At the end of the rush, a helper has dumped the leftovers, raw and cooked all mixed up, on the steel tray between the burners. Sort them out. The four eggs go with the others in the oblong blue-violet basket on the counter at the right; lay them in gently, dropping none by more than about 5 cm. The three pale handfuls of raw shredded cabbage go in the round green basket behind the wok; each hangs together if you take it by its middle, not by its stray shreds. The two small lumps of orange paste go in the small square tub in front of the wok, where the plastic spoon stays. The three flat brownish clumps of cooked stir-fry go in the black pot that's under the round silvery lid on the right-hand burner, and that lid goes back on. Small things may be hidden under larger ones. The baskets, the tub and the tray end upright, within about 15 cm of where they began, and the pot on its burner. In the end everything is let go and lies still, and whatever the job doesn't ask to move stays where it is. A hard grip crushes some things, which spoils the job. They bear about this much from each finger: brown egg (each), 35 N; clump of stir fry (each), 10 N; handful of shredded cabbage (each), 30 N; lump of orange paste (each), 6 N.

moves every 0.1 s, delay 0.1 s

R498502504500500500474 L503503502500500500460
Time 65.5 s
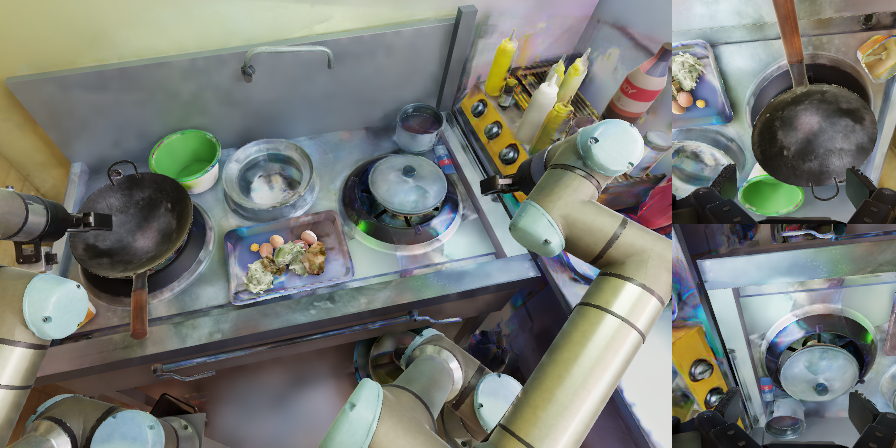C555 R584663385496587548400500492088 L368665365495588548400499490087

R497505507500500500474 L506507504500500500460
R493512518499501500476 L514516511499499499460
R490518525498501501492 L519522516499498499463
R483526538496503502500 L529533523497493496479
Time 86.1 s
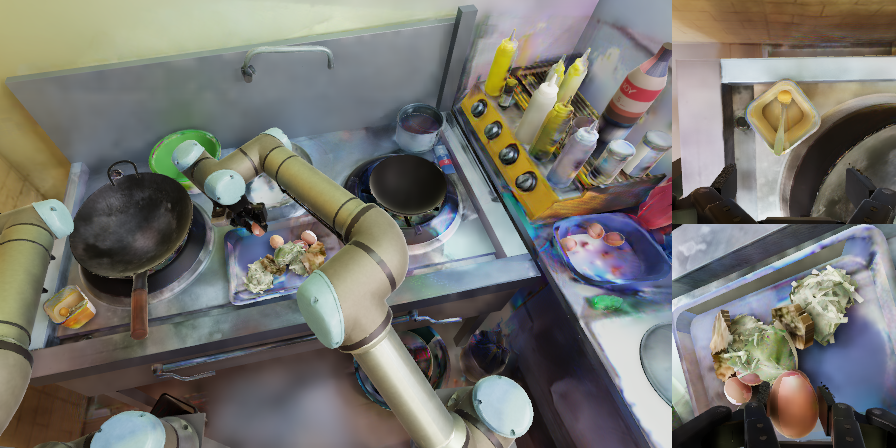C555 R439729410534594497406534509041 L322715366500600500480500598087

R556460493502506501500 L575496519500482500500
R566471492502507502500 L575499519500480500500
R575486490503509502500 L576501519500477500500
R576492491504510502500 L576501519500476500500
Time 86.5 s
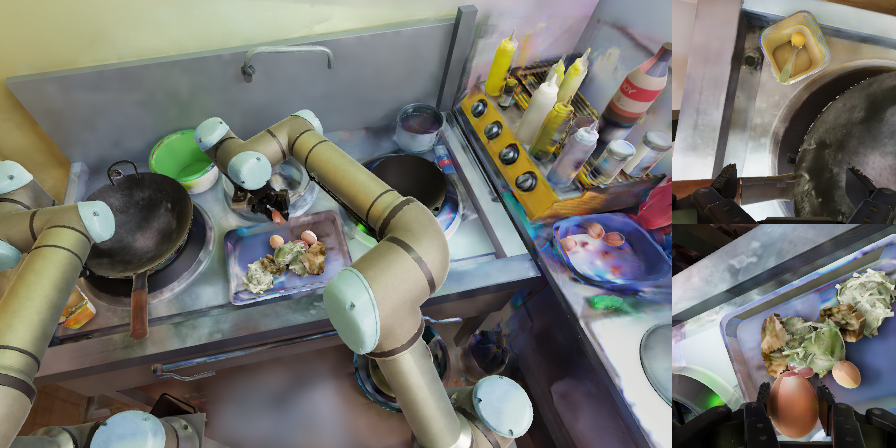C555 R462716408531595497407531518041 L348713374500600500457500590087

R577499491504511502500 L576501519500474500500
R577500491504511502500 L575501519500473500500
R577500490504512503500 L575501520500472500500
R577500490504513503500 L575500520500472500500
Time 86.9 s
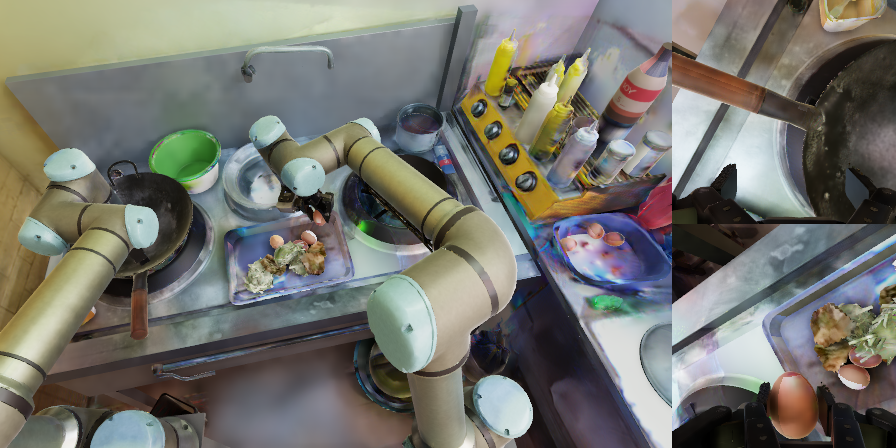C555 R490716405528596498409527532041 L375714381500600500429500571087

R578500490504514503500 L576500520500472500500
R577501491504514503500 L575500520500472500500
R577501490504514504500 L576502520500473500500
R577501490504515504500 L575503520500474500500
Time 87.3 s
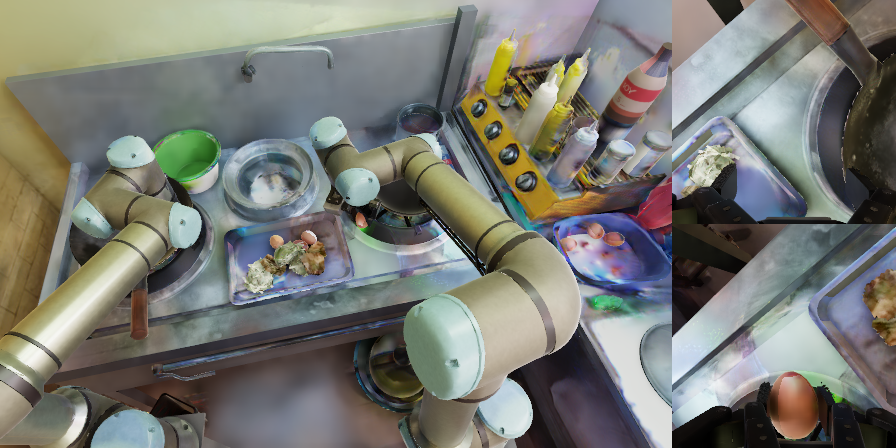C555 R518716403524597498416522549041 L402713389500600500409500541087

R577500490504516504500 L575509520500476500500
R577500491504516503500 L574514520500477500500
R577501491503516504500 L572524519500480500500
R577501490503516504500 L570530518500482500500
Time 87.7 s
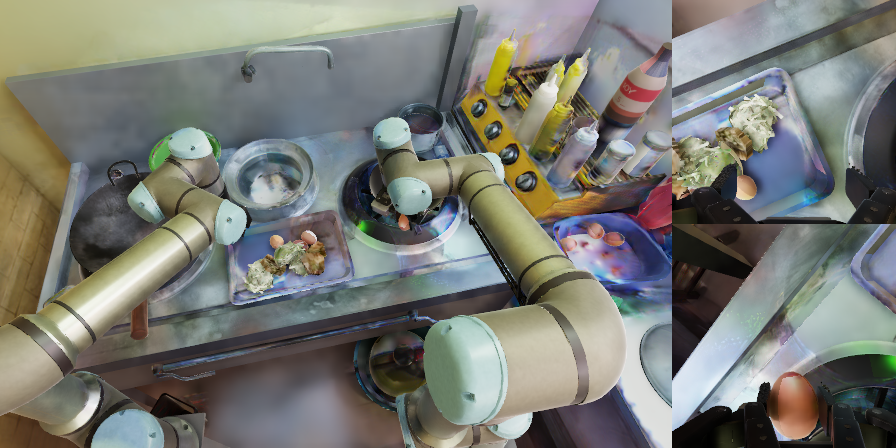C555 R547716400519598499426515566041 L429718397500600500401500513087

R577501490503517504500 L562540515500486500500
R576501490503516503500 L555544514500489500500
R577501490502516504500 L542543511500494500500
R576501490502516504500 L534537509500496500500
